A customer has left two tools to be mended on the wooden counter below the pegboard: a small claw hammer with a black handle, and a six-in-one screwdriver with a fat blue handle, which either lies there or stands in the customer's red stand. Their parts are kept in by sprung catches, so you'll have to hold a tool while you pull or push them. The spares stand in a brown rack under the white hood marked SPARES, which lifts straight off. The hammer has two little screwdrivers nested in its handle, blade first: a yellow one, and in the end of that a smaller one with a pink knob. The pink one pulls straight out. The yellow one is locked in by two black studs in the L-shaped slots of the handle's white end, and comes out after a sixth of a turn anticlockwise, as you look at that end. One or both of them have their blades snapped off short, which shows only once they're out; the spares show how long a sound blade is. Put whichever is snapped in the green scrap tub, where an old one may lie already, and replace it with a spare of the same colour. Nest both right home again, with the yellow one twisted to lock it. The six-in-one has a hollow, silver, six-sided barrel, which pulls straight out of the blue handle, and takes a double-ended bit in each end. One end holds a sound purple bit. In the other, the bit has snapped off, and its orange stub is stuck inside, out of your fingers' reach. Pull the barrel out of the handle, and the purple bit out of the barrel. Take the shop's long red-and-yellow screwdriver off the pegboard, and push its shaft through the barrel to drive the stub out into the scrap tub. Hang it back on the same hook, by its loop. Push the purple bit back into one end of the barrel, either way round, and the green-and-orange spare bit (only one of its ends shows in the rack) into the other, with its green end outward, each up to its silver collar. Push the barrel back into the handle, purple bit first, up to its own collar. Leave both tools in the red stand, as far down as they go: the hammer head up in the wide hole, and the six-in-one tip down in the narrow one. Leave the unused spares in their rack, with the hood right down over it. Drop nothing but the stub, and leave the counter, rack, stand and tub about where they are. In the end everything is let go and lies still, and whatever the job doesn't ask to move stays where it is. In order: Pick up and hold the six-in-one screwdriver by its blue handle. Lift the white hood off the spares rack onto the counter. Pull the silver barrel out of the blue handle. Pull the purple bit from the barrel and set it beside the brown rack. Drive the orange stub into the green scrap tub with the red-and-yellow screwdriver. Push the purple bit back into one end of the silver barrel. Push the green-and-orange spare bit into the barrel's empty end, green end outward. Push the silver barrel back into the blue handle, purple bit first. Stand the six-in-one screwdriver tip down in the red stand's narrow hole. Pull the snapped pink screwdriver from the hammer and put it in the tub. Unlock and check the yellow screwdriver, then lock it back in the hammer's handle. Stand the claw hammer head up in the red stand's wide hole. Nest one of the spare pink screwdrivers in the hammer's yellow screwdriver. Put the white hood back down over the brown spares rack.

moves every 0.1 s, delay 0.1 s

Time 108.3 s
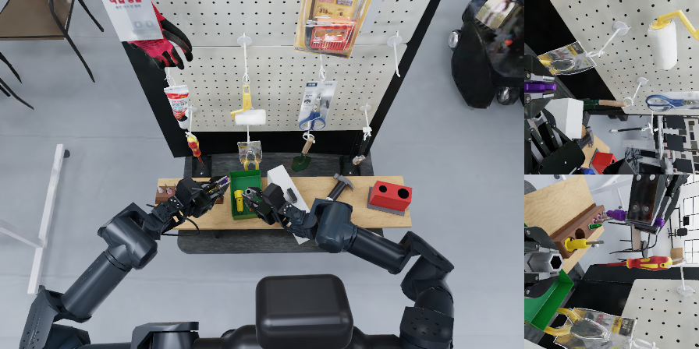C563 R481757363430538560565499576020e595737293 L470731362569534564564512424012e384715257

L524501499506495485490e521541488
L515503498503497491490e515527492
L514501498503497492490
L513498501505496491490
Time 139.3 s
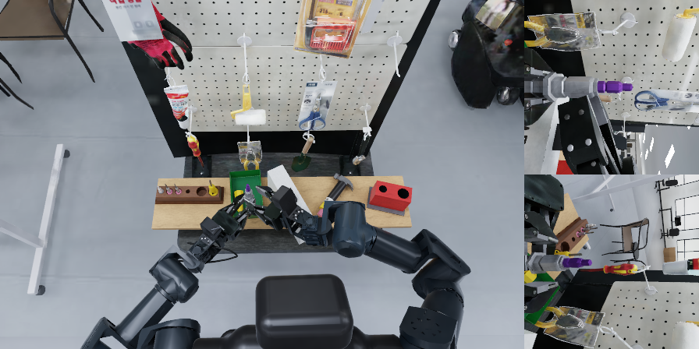C563 R487736352429535561565501576044e603733292 L486750356565500576576500435023e400739245

R518494489
R527496485
R531495484500502500500
R532498489500502500505
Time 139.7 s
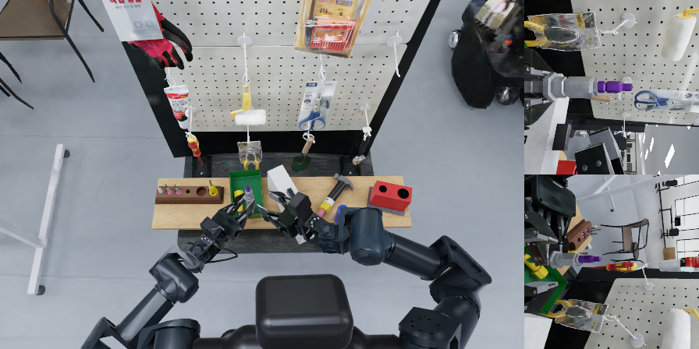C563 R496733346429535562566501575044e612729286 L486750356565500576576500435023e400739245

R534501494500502499505
R537503497499503498500e526487473
R522502498e514494482
R522503500500502499508
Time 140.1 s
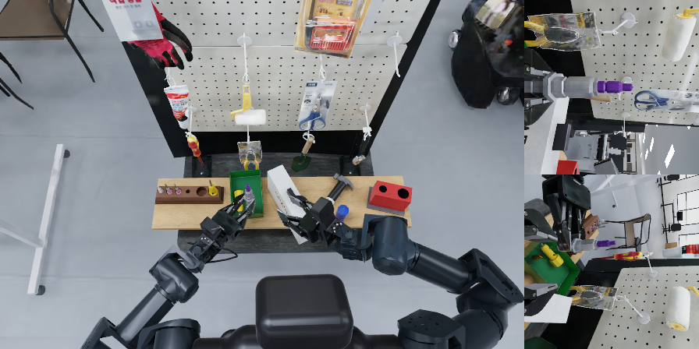C563 R509733344431536563568501574048e623725277 L486750356565500576576500435023e400739245

R530503499500503499508
R538504499500504499506
R522503498
R522504499499502499505
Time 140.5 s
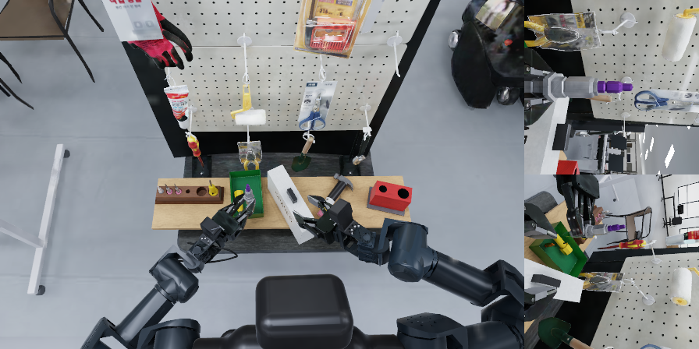C563 R521734343434537565571501571056e632716267 L486750356565500576576500435023e400739245

R530503498
R538504499499503498500
R523504499499502498500
R521503498500502499500
